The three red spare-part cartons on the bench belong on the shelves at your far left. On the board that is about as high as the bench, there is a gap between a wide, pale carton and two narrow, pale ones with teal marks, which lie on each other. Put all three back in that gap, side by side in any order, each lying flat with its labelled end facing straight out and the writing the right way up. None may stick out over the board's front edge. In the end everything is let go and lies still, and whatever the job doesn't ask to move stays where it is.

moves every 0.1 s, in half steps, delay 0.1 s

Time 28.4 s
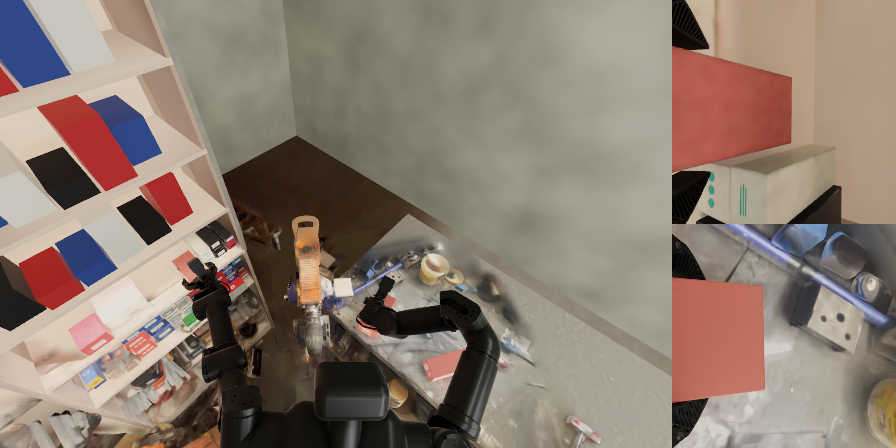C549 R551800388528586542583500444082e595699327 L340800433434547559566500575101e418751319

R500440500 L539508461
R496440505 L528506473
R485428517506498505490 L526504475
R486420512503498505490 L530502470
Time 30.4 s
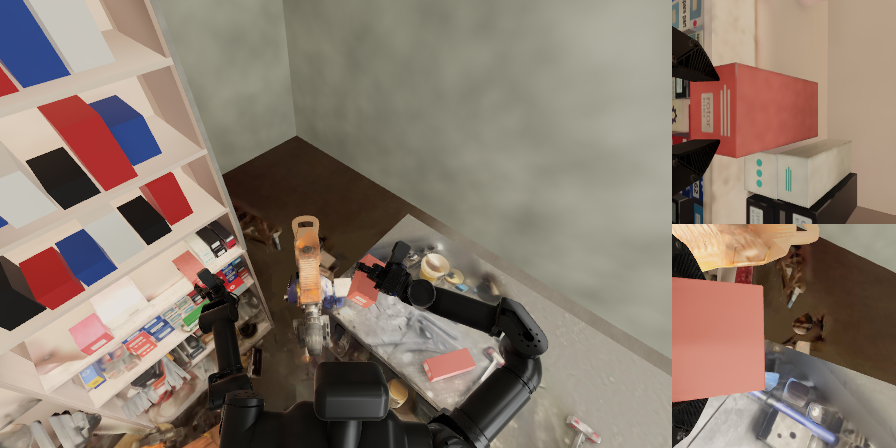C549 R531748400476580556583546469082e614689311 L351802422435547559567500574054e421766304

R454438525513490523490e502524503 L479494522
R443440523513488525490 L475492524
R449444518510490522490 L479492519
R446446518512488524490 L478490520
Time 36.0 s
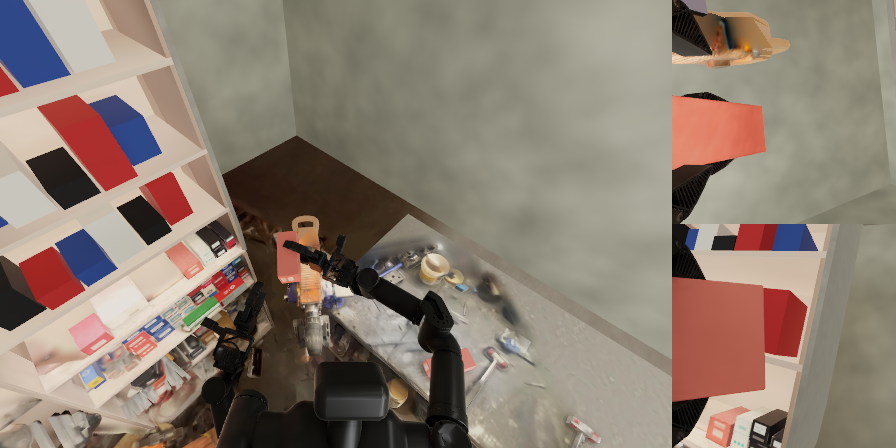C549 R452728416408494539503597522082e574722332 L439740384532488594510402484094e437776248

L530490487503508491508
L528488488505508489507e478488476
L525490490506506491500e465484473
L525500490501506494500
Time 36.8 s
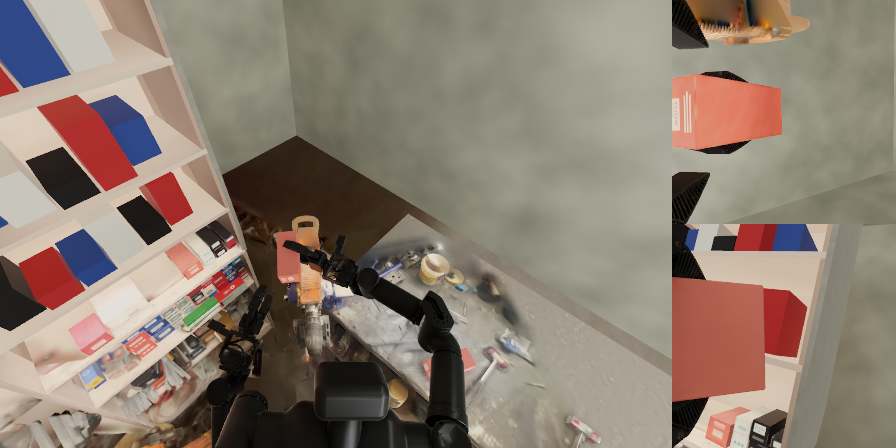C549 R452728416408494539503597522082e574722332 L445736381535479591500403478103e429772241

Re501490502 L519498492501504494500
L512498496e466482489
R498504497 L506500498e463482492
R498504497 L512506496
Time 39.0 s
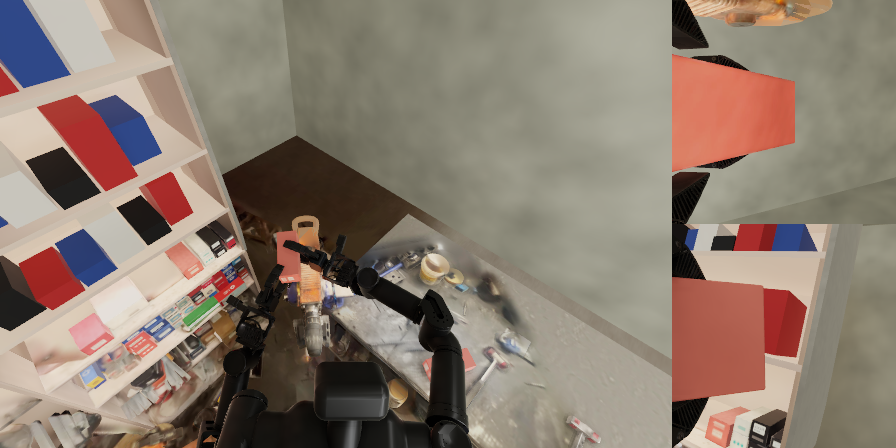C549 R453728416408494540503597522082e575721332 L458732399540478589497403477103e420774262

L510490525503500501460
L504490509503500501460
L499498503500500500460
L500498500500500500460
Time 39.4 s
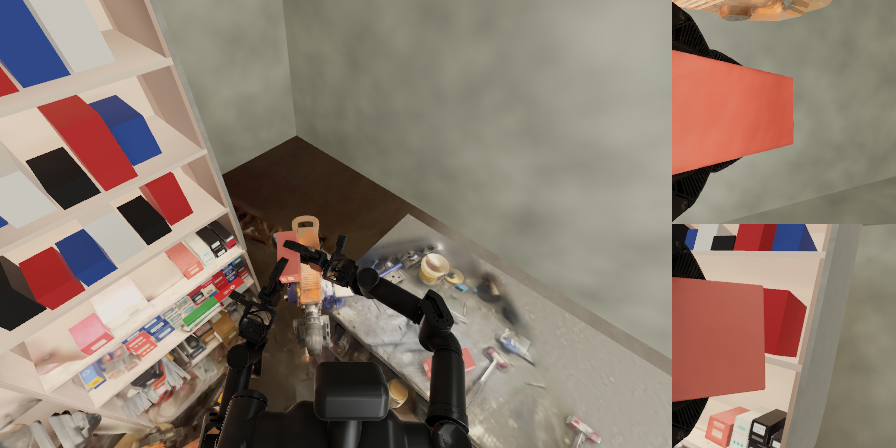C549 R453728416408494540503597522082e575721332 L460730403540477589497403477083e420775266

L498500501500500500460
L498500501500500500460
L498500501500500500460
hold
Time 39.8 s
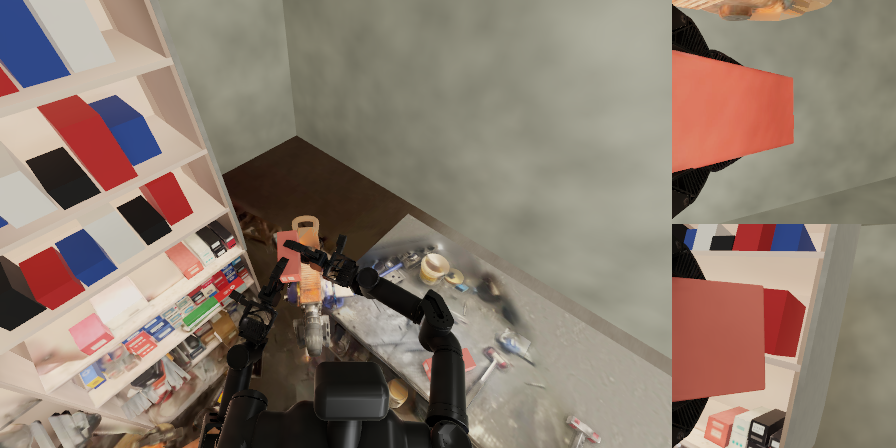C549 R453728416409494540503597522082e575721332 L460730403540477589497403477081e420775266

hold
R499500498500500500522
R499500498500500500522
R499500498500500500520
R500504500500500500509 L494496502
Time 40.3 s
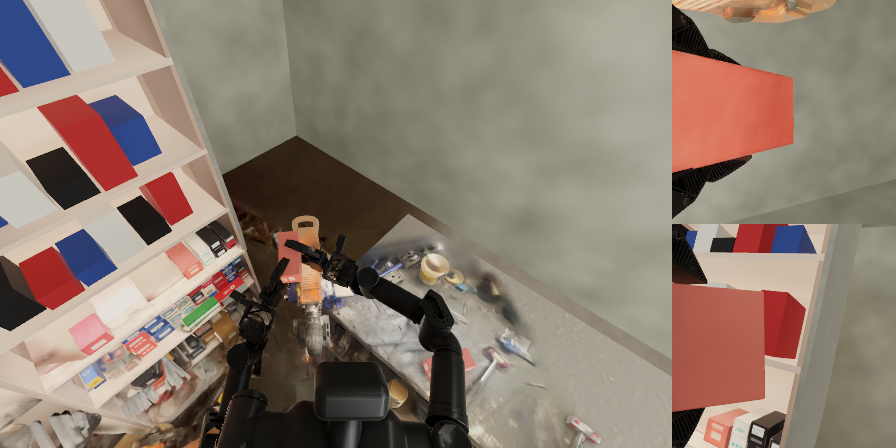C549 R453727416409493540502597523097e575721332 L460731403541478589497403477081e420775266

R502508503 L496494501
R502508503 L499492498
R502508503 L499492498
R502508503 L499494498
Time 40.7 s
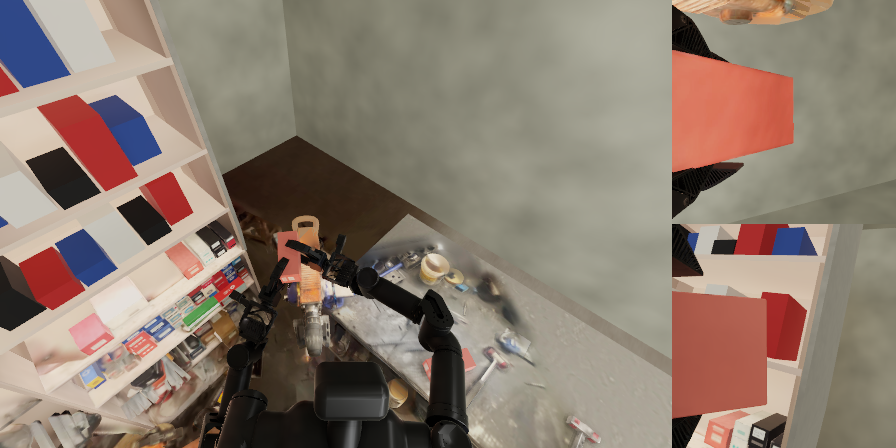C549 R452726416408492539502597523103e574721332 L459731403540478589497403478080e420775266

R502506503 L503494498
R501506502 L505496497
R528506488 L505496497
R556508476 L503496498
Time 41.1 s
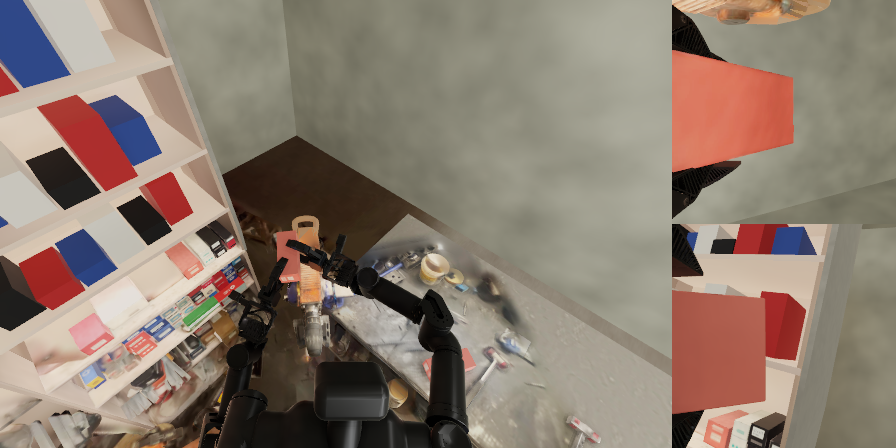C549 R453727415408493539502597523103e576721332 L459731403540478589498403477080e420775266

R572508474 L503496498
R547504480 L502498499
R546504478502498499500
R554504470505496497500
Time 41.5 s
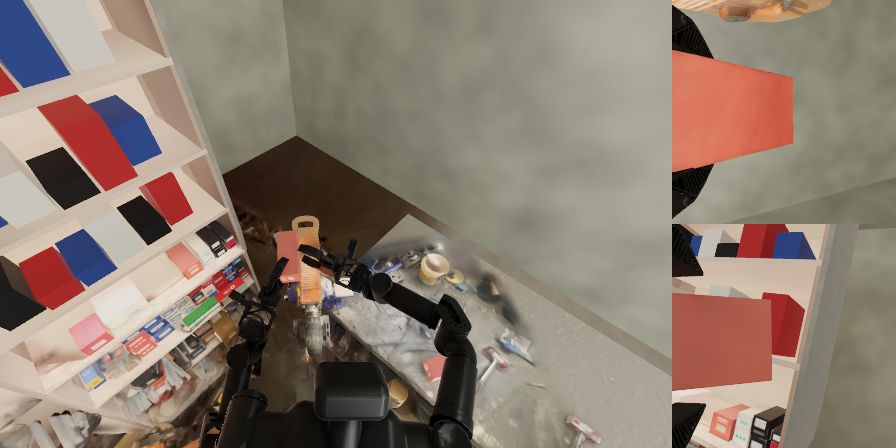C549 R464728411408493540503597523103e587722328 L459731403540478589497403477080e420775266

R570506471505496497500
R547506477
R546506475508494494500 L478512500496496508490e477490492
R553508464513488491500 L458524500491492516490e467484484
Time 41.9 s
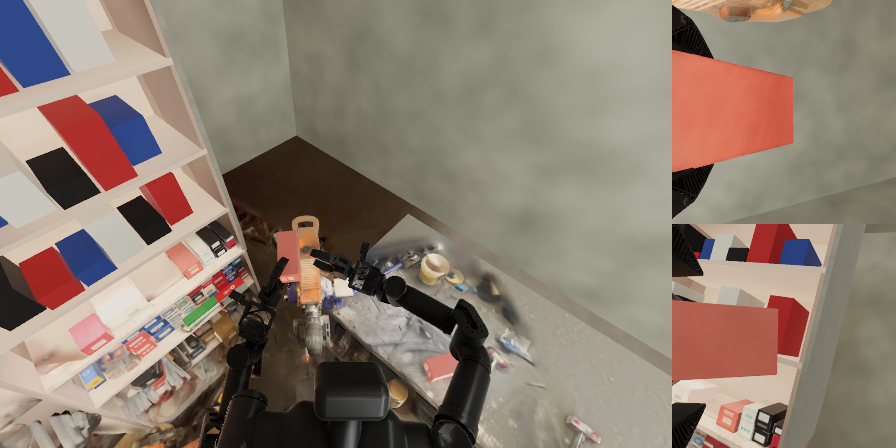C549 R475729406407494537504596527103e597721324 L459731403540478589498403477080e420774266

R569508469515488490500 L441530499488488521490
R547504480512492492500 L457522498490492514490
R546504478512492492500 L457520498492492513490
R554506465513488491500 L452524497490490517490
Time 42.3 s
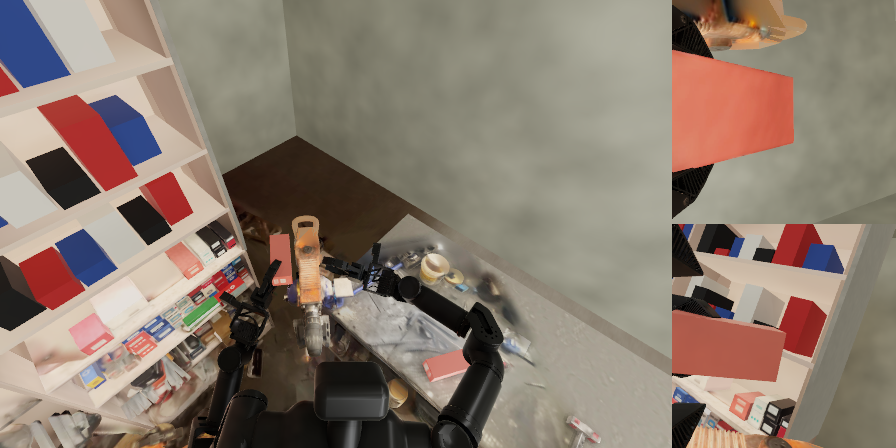C549 R486731400404496529508593536103e605718320 L451736403537489592509402484080e414772263

R569508469515490490500 L441528499488488521490
R547504480512492492500 L456520499492492513490
R546506478512492492500 L456520499492490513490
R556510471513490491500 L450526498490490517490
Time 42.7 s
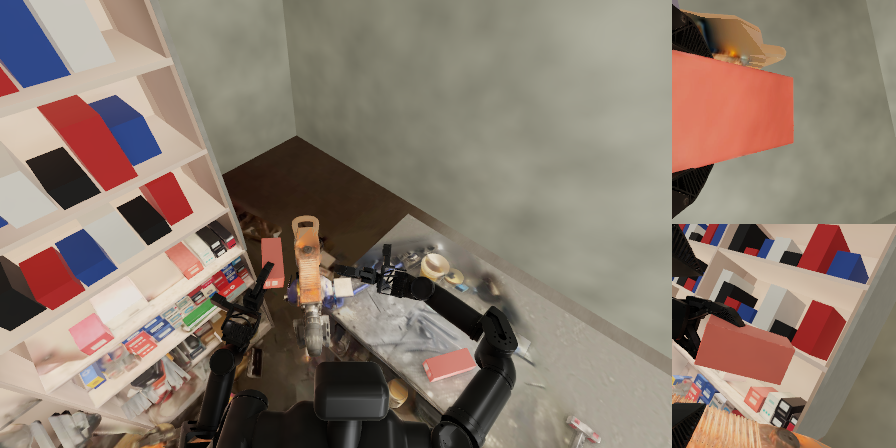C549 R496733394402500522510588545103e611715316 L442740402532499595521402492081e410769261

R569514469515490490500 L440528498489488520490
R545508476512492492500 L454518500491490516490
R545508476512492492500 L456522499490492514490
R553512468513488491500 L447524498490490517490
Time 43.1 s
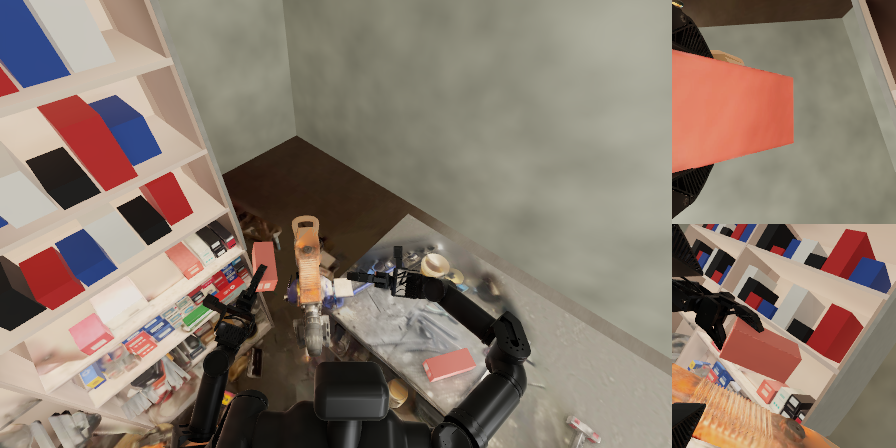C549 R507735389401505515512583554103e616712311 L434745402526508596531405500081e406766259

R566514469514488488500 L436528498488488521490
R547508480510492493500 L451522500490490514490
R547508480510492493500 L451520500493490515490e493494497
R556518471513490491500 L444526500490488517490e493494497
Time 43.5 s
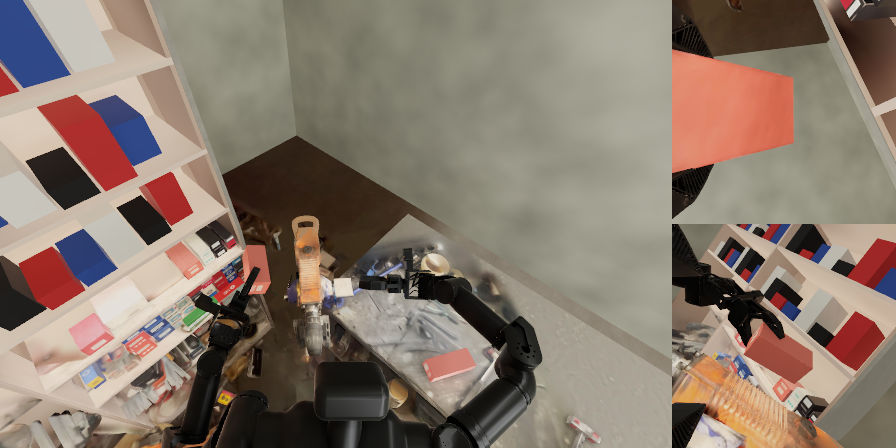C549 R518738383401510508513577563103e620710307 L425750402519517597541409508081e402764258

R566516472515490490500 L434530499486486519490
R544510479510492493500 L451518500492490513490
R544510479510492493500 L453516499493492515490
R554518470513490491500 L443524498488490518490
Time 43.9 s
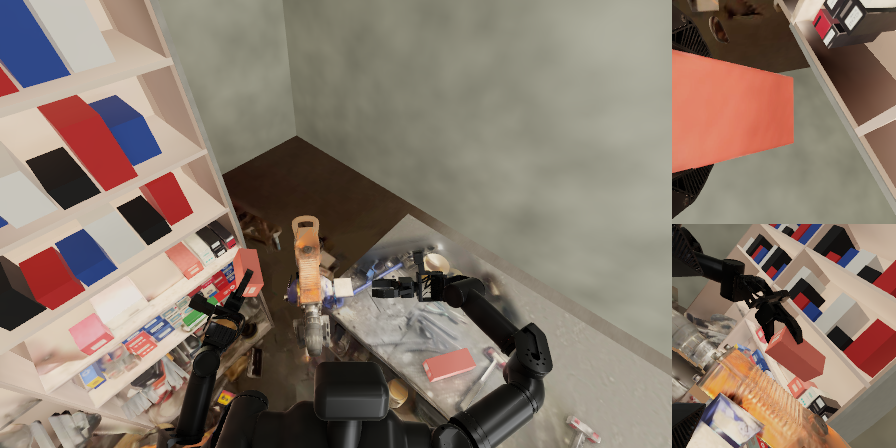C549 R528741378401515502512570570103e624708302 L416755401511526596550415517081e401762257

R564518470516490491500 L431528499488486521490
R543512478511492495500 L448518499493490515490
R543512478510492493500 L452518497492490513490
R553518471513490491500 L442522497488488518490
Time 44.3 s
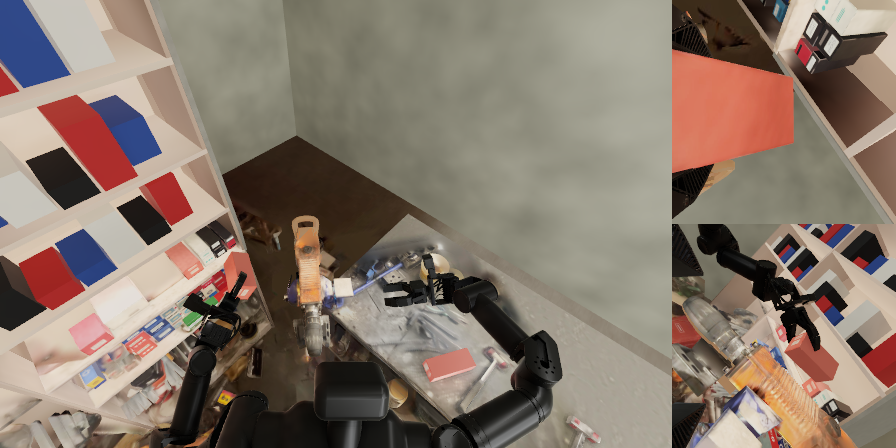C549 R539745372402521497511563577103e627708297 L407759401503533594557422525081e398759257

R563520471515490490500 L433526498488486521490
R543514478510492493500 L448516499493490515490
R543514478511492495500 L450516498493490515490
R554520472514490493500 L442520497490488517490
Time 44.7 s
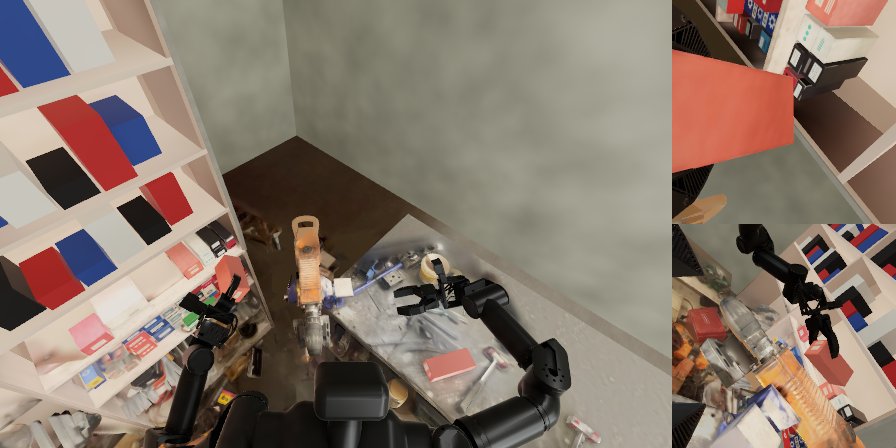C549 R549749367404528492509555583103e629707292 L398764400493539592564431534081e395757258

R563524468515490490500 L433526498488488521490
R544518479510494493500 L450516498491490516490e496498508
R542518480510494493500 L450516498493490515490e498500508
R554524472513490491500 L444518500491488516490
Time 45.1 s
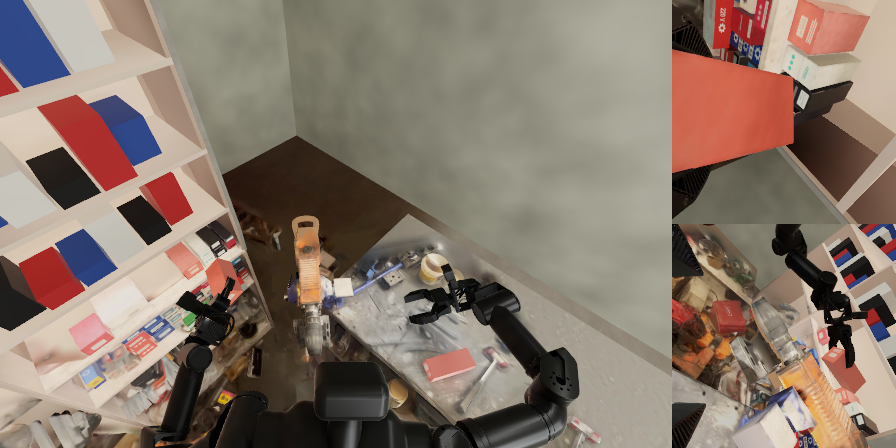C549 R559753361407534488506546589103e631707287 L390769400484544588569441542081e393755259

R564526470513490491500 L434522499489486520490
R545520481508494494500 L454512500493490515490
R544522479510494493495 L453510499492490513490
R554526472513490491495 L443514498490490517490
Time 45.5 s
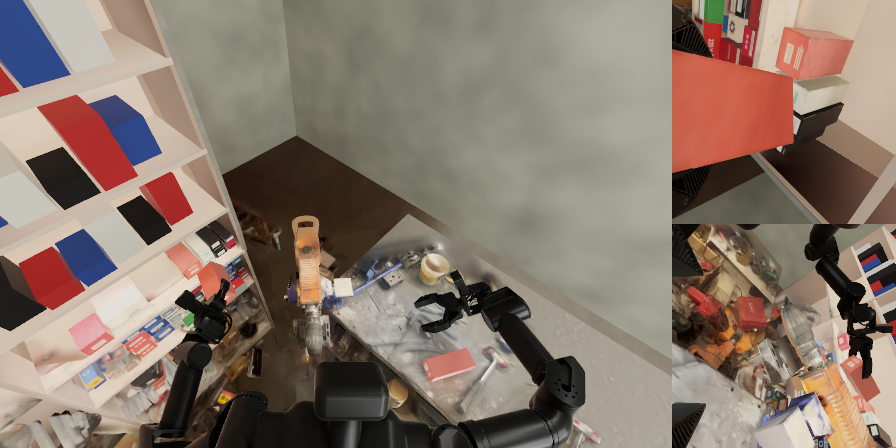C549 R570757356410541485502538593103e633708283 L381774399474548584571451550081e392754260

R564530470513490491500 L433518498490488521490
R544522479508494494500 L453512499493490515490
R544522479510494493500 L453512499493490515490
R554528472513490491500 L444512500493488517490
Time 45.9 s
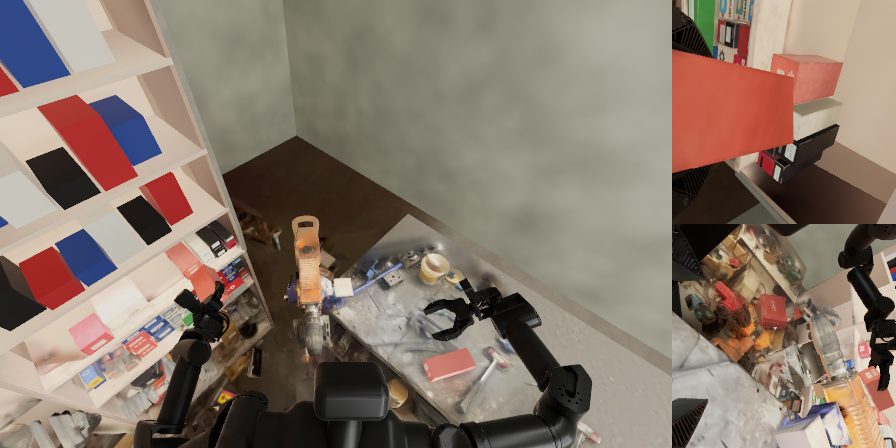C549 R580762351414547483497529596098e634708280 L373778399465550579573462557081e390752262

R562532470513492491500 L434516497491486518490e498500518
R543524478508494494500 L453508499495490513490
R543524478508494494500 L453506499495490513490
R552530474512490492500 L444512497493488517490
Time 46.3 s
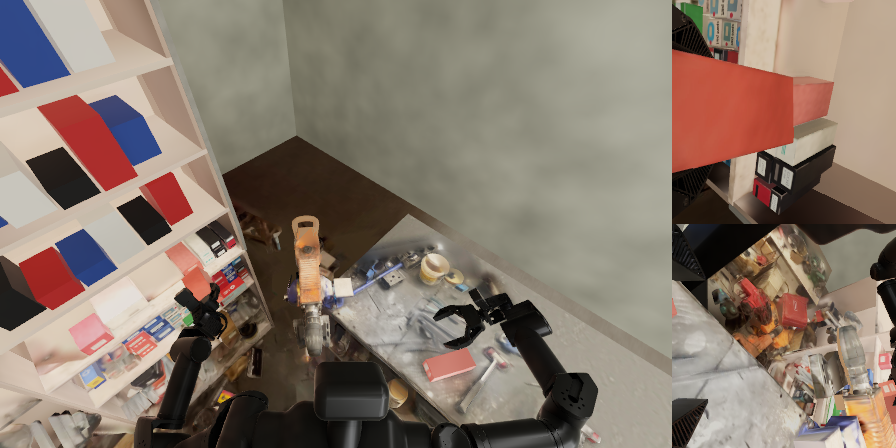C549 R590767346417553482492521597098e634709277 L365782399456551574573473562081e390752265

R563536468512490489500 L436514496489486520490
R544526479509494492500 L453504499495490513490
R542526480510494493500 L457500501496492512490
R551530475512492492500 L453504499494490516490
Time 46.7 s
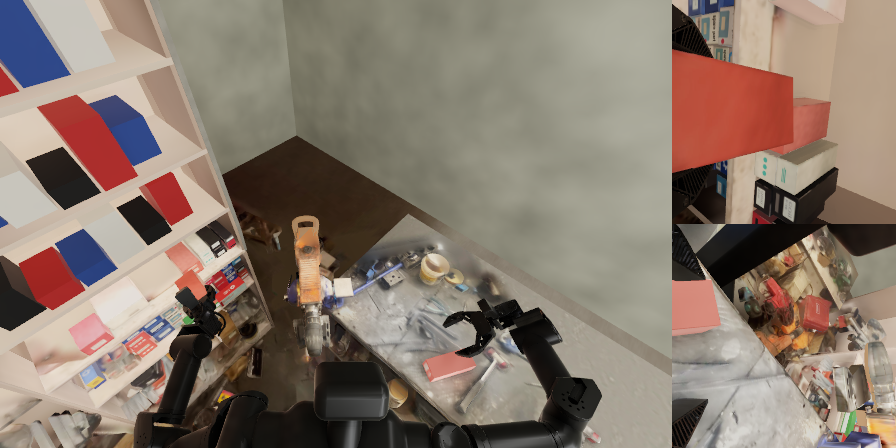C549 R600773341422560481487513598098e635709275 L357787398448551568572483567081e389751268

R559536469510492490500 L446506496493488517490
R545528476508494494500 L457500498496492512490
R536524482507494495500 L463494499498492511490
R532522483507494495500 L466494499498492511490
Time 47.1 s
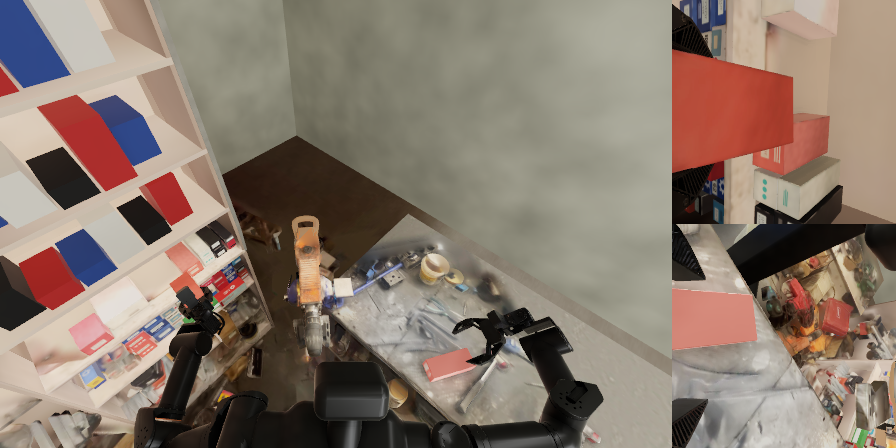C549 R609778337427565482481506598098e635711275 L351790398442550564570492571081e388751271

R529520485507496495500 L467494498500492510490
R524516486504496495500 L469492497498494508490
R519512489504496495500 L472492498498494508490
R514510493 L474490498500494507490e505506507
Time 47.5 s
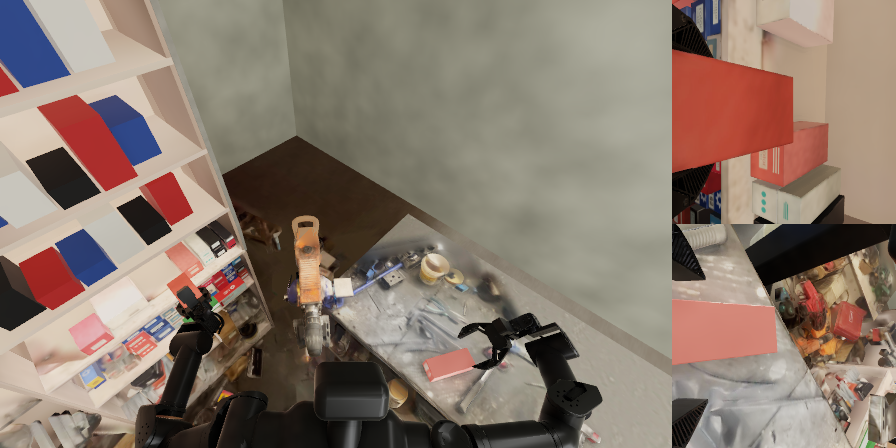C549 R615782334429569482478503598098e635712275 L348791398439549562569496572081e389751272

R511508495502498499500 L477490499500494507490
R509508496 L479490498501494504490
R509506496502498499500 L478490496501494504490
R508506494e499492506 L478492496501494504490
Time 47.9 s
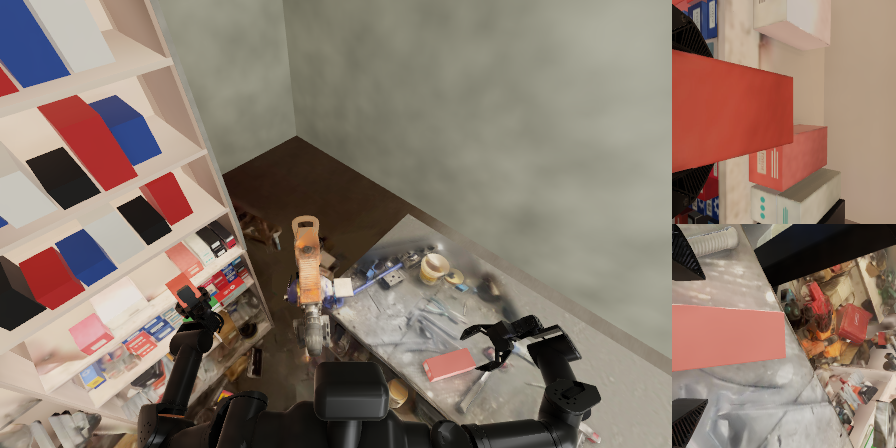C549 R617783333430570482477501597098e634712276 L346792398437549561569498573081e389751273

R508506494503498498500e499492506 L479492495500494507490
R509504499 L481490496500496507490
R506500501 L483490497501496504490
L483488497502496503490
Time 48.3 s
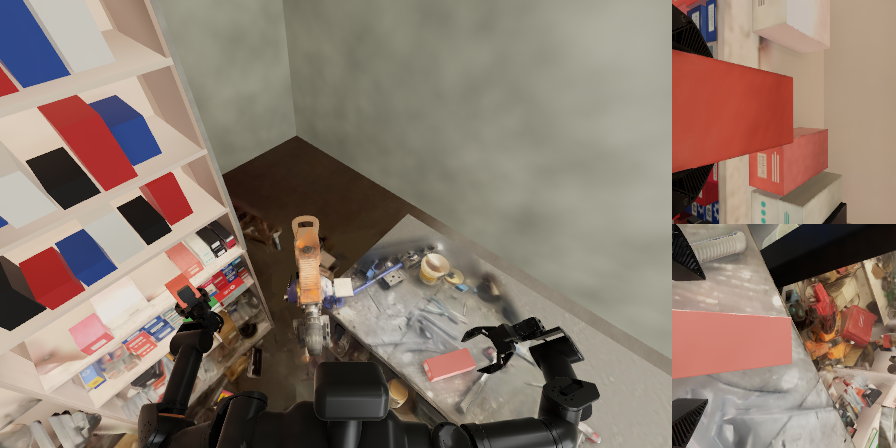C549 R619784332432571482476500597098e634712277 L346792398436549560568500573081e389752274

L483486497502496503490
L483486497501496504490
L485490496
L492492498
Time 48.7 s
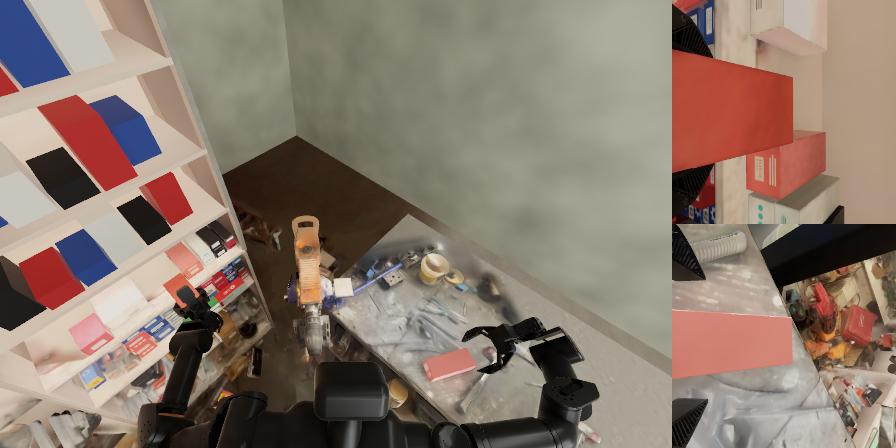C549 R619784332432571483476500597098e634712277 L344792397435548559568500574081e389751274

L496496501
L497498499
hold
hold
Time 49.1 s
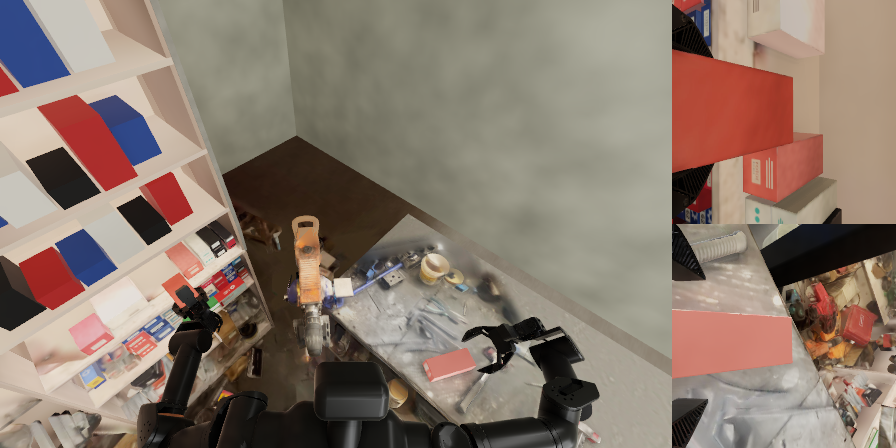C549 R619784332431571483476500597098e634712277 L344791397435547559567500574081e389751274

hold
R477520499 L481508518
R453540496 L462516536501500497490
R464528491 L471508528
R474524487 L468504532
R470532489 L459514543
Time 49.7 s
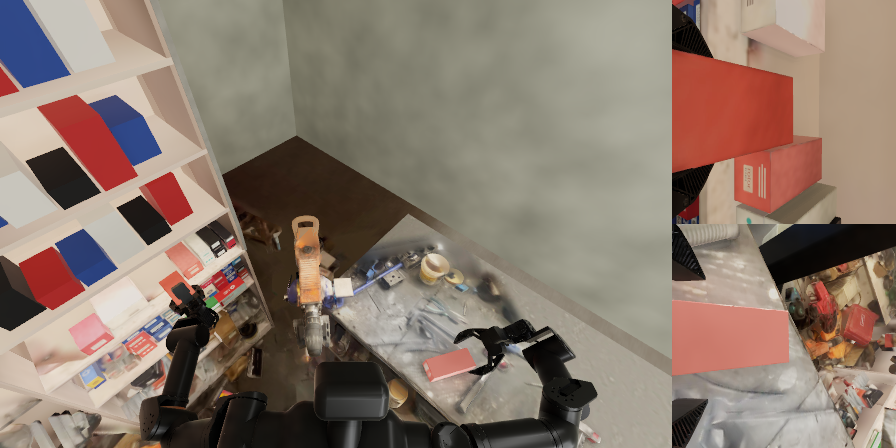C549 R612790332432571483476500597098e634712276 L338793402435548559567499574081e390751280

R469532487 L462516536
R471530486 L464510542
R468534488 L458516548
R472530488 L464514539
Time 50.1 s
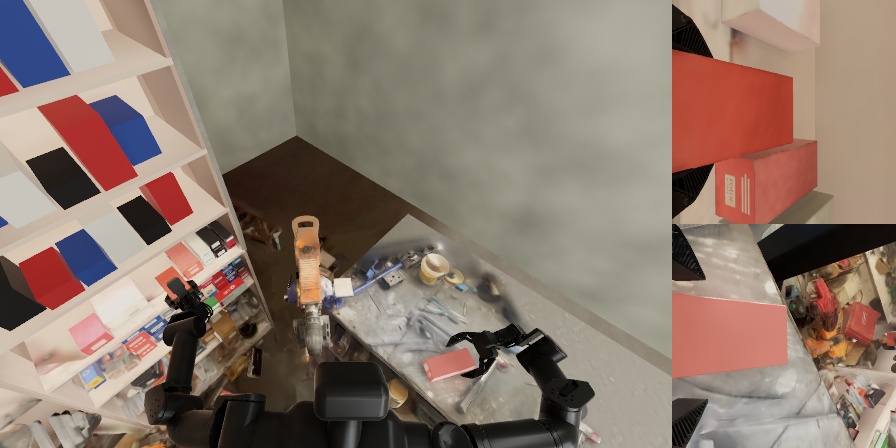C549 R607796330432571483476499597098e634712275 L329797409435548559567500574081e391750289

R478524489 L473512535
R479524490 L476516536
R484516491498498501460 L483520529
R493506493498498501460 L490514524
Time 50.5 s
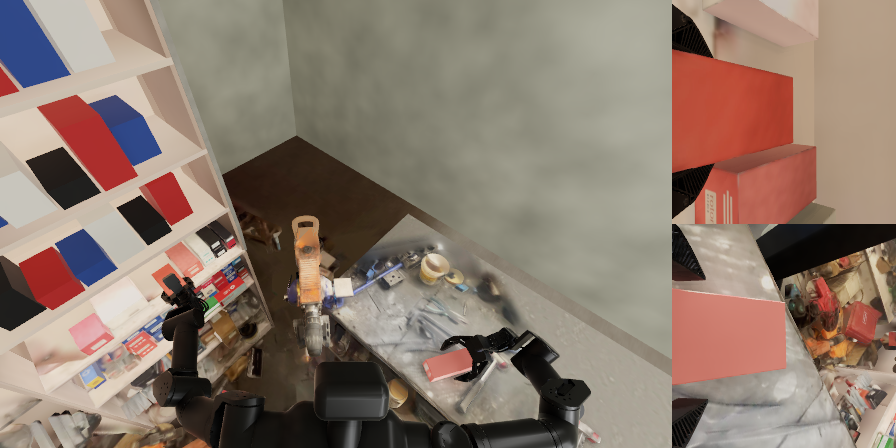C549 R602800329431571483476500597096e634713275 L322800415435548559567501574081e395748299

R498502497500500500460 L497506514502500499518
R499502498500500500460 L503504508500500500518
R499502498499500498460 L508504504500500500517
R499502498499500498460 L510520498498500497508
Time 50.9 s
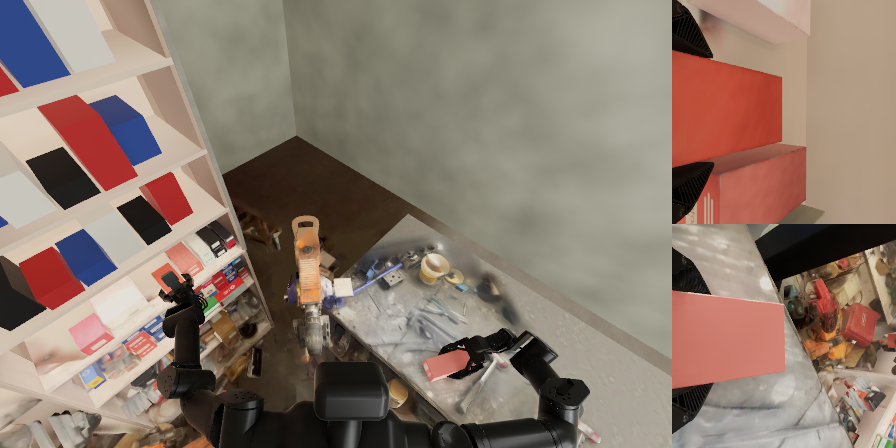C549 R602800329431571483475500597065e634713275 L319798418434545559566500575093e397747304

R499502498500500500460 L512524496
L514526495495502496500
L509522496
L506512498
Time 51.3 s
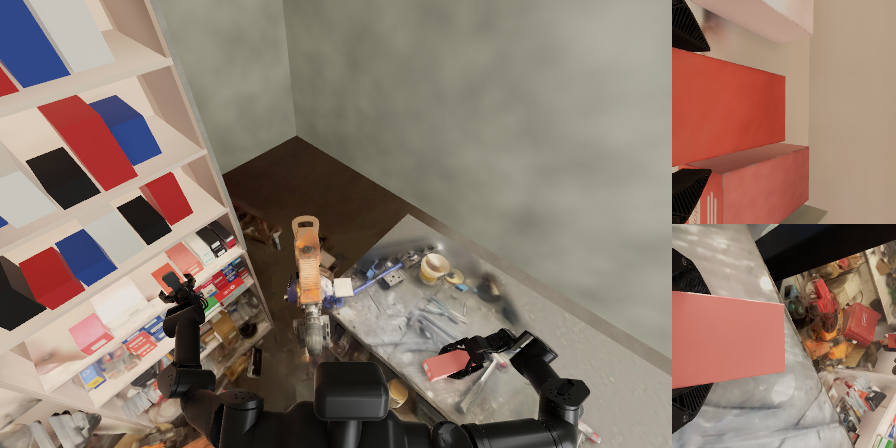C549 R602801329431571483475499597065e634713275 L320800418434547559566500575099e397747304

L504506499
hold
R502472499 L515502487
R502442499 L528502473
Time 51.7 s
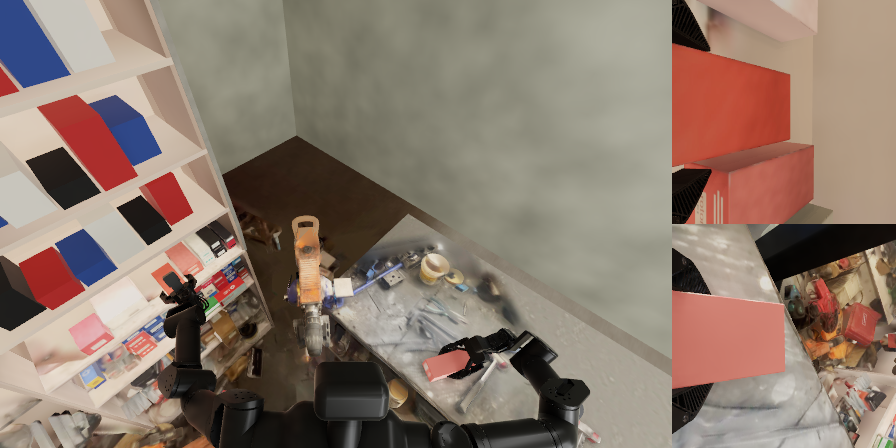C549 R602800328432571482475501597065e635713275 L321801418434547559567499575099e397748303

R498436508 L522502472
R489430520506502501490 L523504470e496522456
R483424517 L527500469e498524455
R484430519505500504490 L527504472
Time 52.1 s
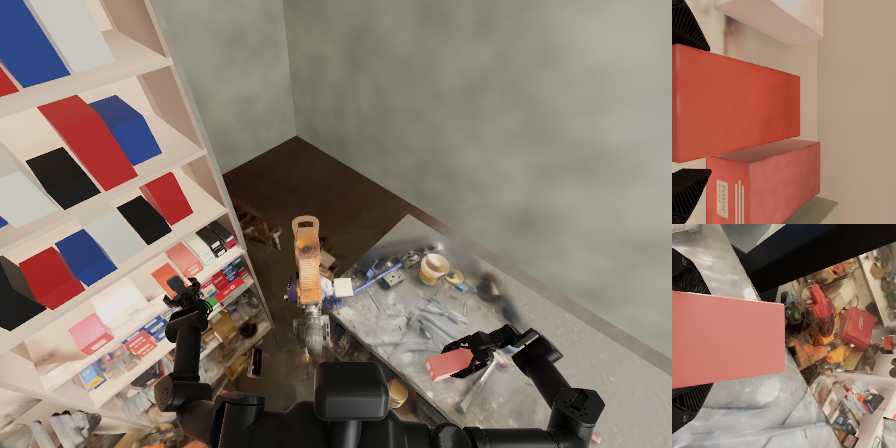C549 R601790327432571481476503597065e636710269 L327800413434547559567500575099e395751295

R468442527 L525508473
R451450531501502502490 L527504472
R445450533502500503490 L527502472
R445454536502500503490 L527502472
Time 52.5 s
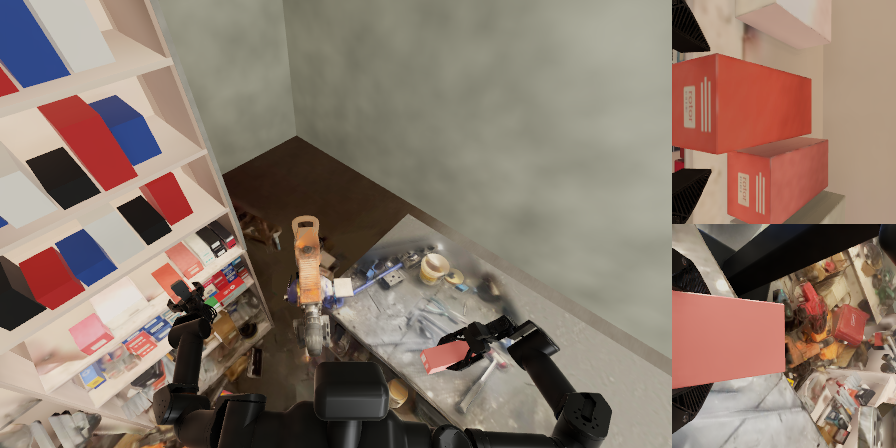C549 R594781331431570481477504597065e636708266 L332801408434547559567500574099e394754288

R440460537499500503490 L527500472
R436458537501500504490 L528500473
R436458537501500504490 L515502483501500502460
R436460537 L503502493501500502460
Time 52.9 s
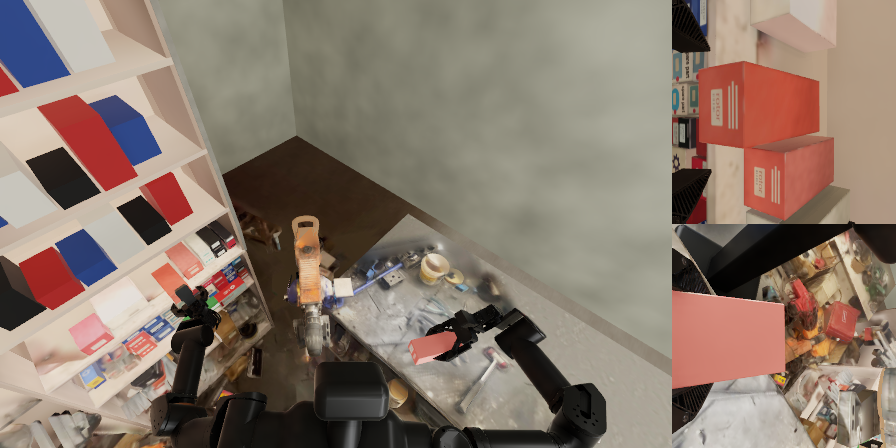C549 R583775337430569480478506597065e636707270 L338801403434547559567500574097e394755282

R436460534501500504490 L499500498500500500460
R436458534 L498496501500500500473
R436458534499500503490 L498496501500500500488
R436458534499498503490 L498496501500500500495
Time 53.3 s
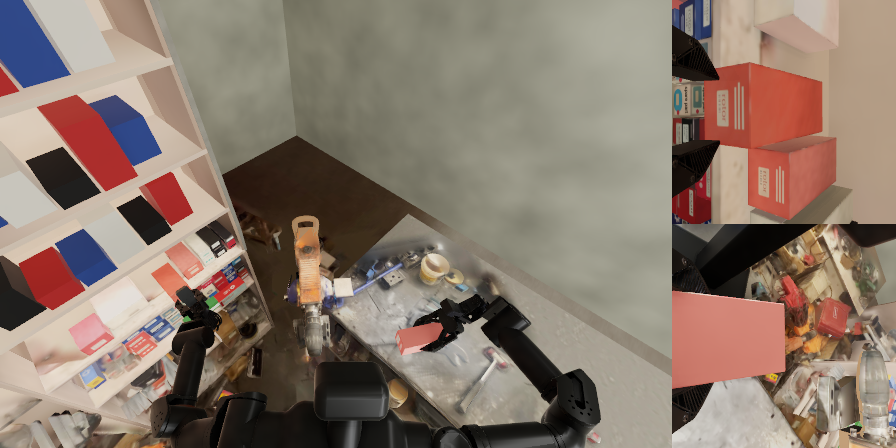C549 R571769343429567479479508597065e635706276 L338801402434547559567500574054e394756281

R436458534501500504490 L492496506
R436458534501500504490 L486496512
R438458533499500503490 L483498514
R438458533499500503490 L483500517
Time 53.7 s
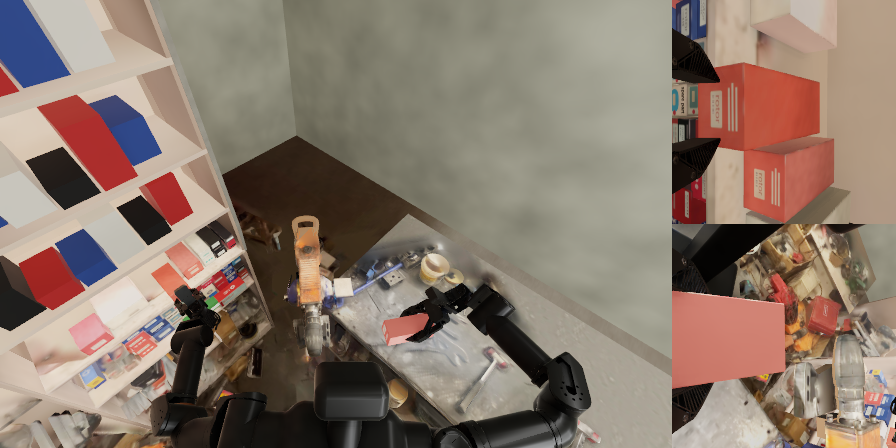C549 R559764349428566478480510597065e633704284 L336801404434547559567500574051e394755282

R435458533501500504490 L481500518
R441460531501498504490 L481498518
R441460531499498503490e479476546 L479494519
R440458537499502503490e474474547 L476494522
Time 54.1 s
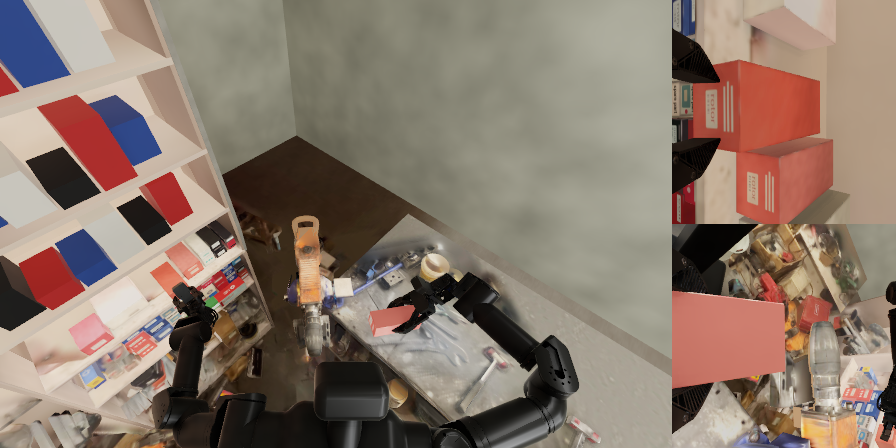C549 R547758355427564477480512597065e629702293 L333802407435548559567500574051e394754286

R448462531 L478492520
R448462531499500503490 L478492520
R441460534498500504490 L476494522
R449462528 L479494519
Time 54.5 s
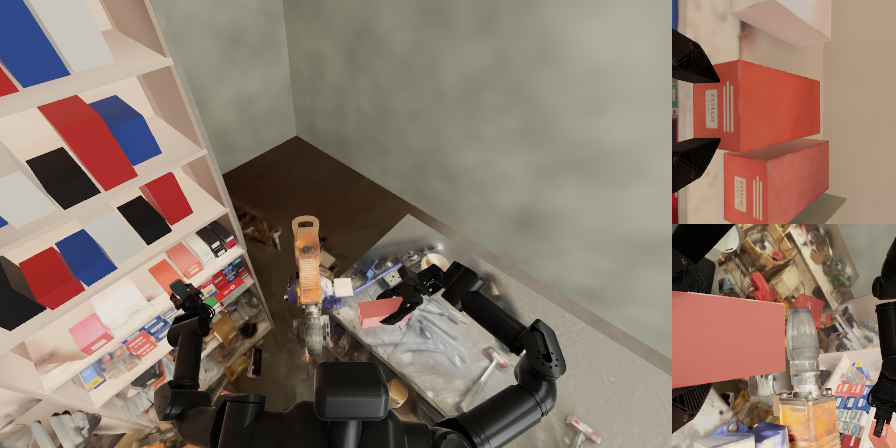C549 R536753360426563476481515597065e624699301 L329802410435548559567500574051e395753292

R451462527501500504490 L479494519
R445460533499502506490 L475494524
R452464526 L482494520
R452464526501500504490 L480492521
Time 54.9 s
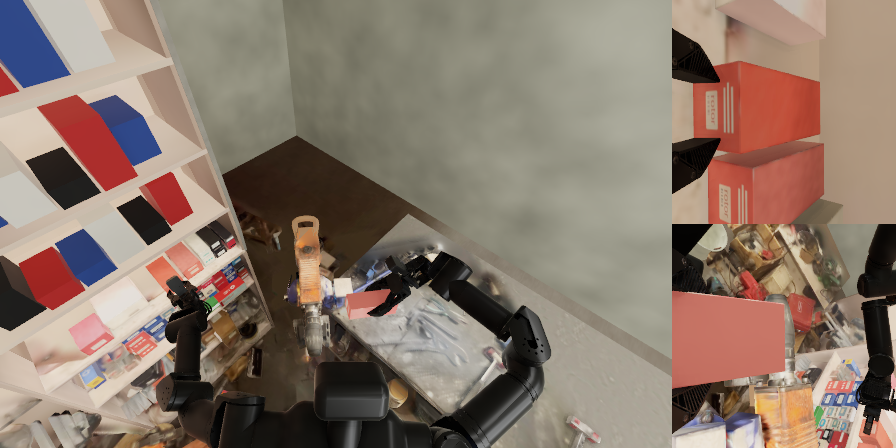C549 R526749365425562475481517597065e618697309 L325802414435548559567501574051e396751297

R447460532499502503490 L477496526
R458464524 L482494520
R463464521502500503490 L513476494
R459466526499502506490 L537462469
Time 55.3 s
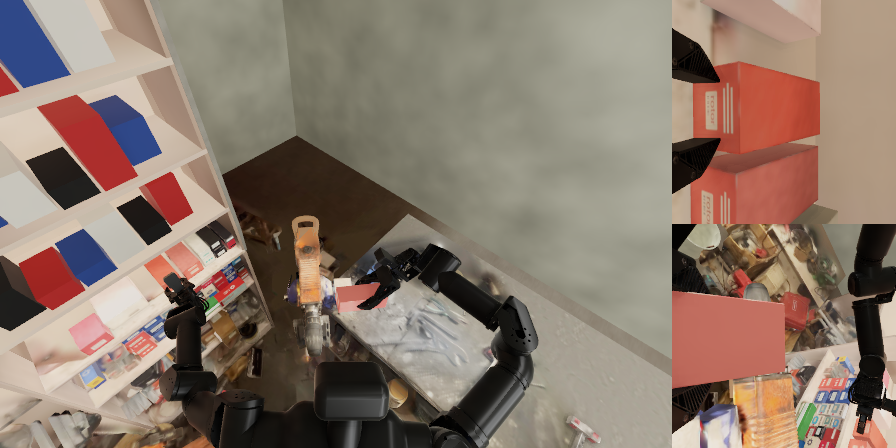C549 R518745370425561475482518597065e612695315 L322801417434548559567500575051e397749302

R457464522 L536470461e485524433
R462466522 L539478461499504506500e490524436
R462468522499502503490 L549474461501506504500
R460466520 L549476461499508506500
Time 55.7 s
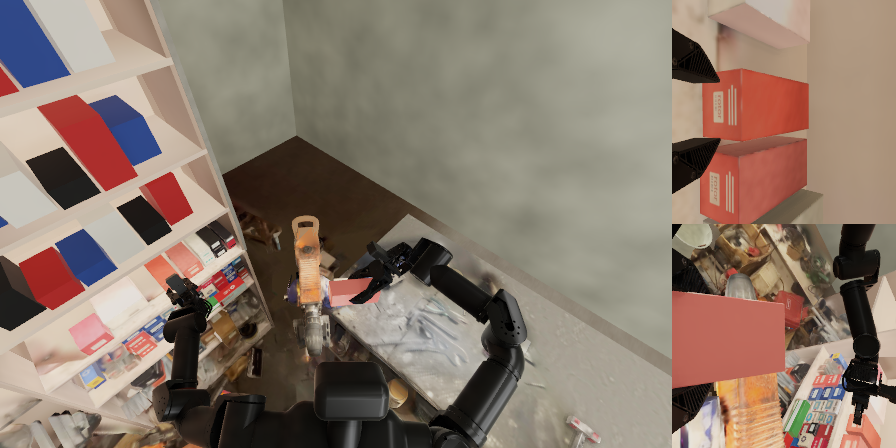C549 R511742373424560474483520597065e607694319 L330793411434546560567500574051e394752290

R460464520 L546472468499514513500
R457462522501500504490 L556472476501522519500
R465466519 L545480481501518516500
R468468517501500504490 L547484480501520516506e494500449
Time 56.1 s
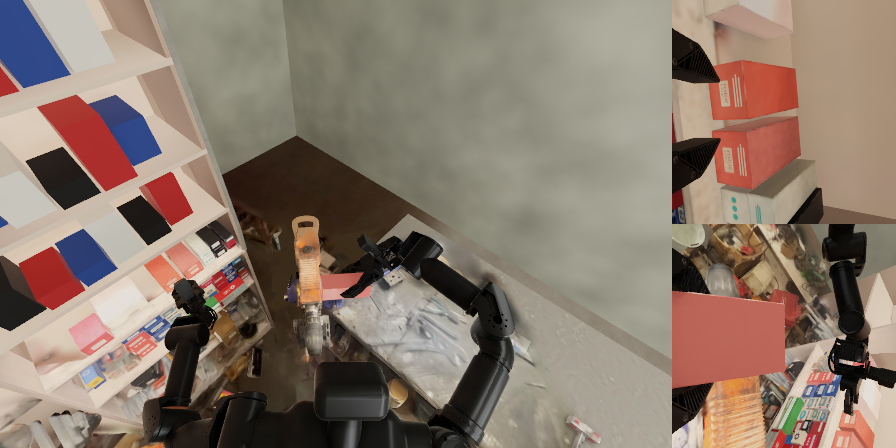C549 R504738377424559474483520596065e601692323 L340786406437539568575505566051e391753278

R466468518499502506490 L555474481502524520506e493496444
R470468513 L545484484500518514505
R471470515 L546488483500518514500
R469468519499500503490 L554472482504524519500
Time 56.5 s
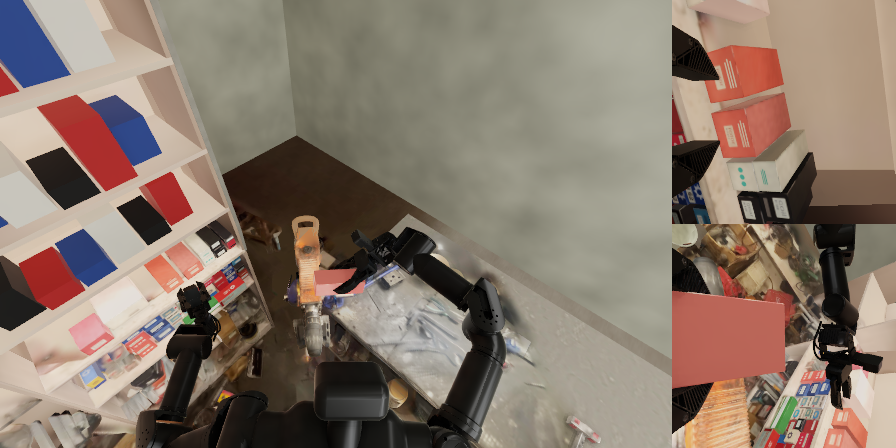C549 R498736380423558474484522596065e595691326 L350781404444530577582513555056e389751269

R472468512 L543482485501518516500
R475470513 L544486482499518516500
R477472513 L555472484502524520500
R480474509501500504490 L544478486501518516500e497490468
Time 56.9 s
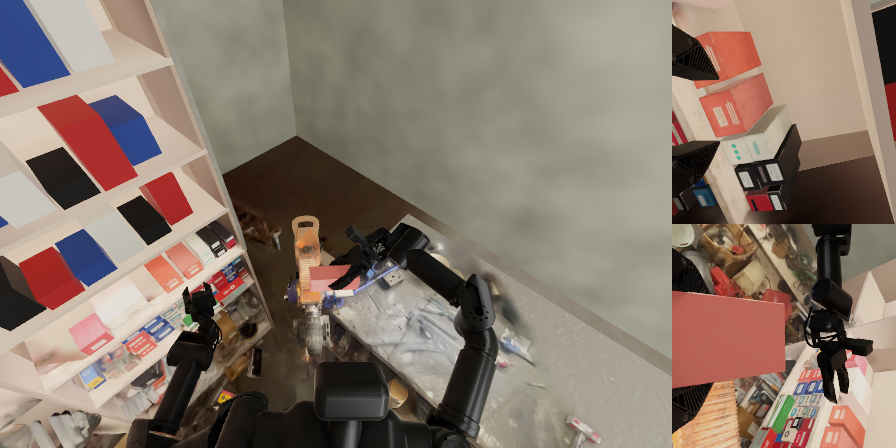C549 R494734382423558473484523596065e590691329 L360775401452522585587523543056e387748261

R483474507 L544486482500518514500e500492468
R484476509 L556474483503524518500
R486476505 L543482485502518513500
R486476505 L543484485500518514507
